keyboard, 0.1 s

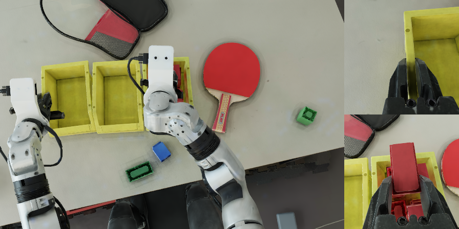R -19 711 293, 4 64 77, 100 -1 -4, 33. L -314 766 257, -8 60 80, 100 0 10, 11. Camera 838, 0 96 26, 100 0 0

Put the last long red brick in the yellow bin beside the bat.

R> a2 f1 s2 x33 L> x11
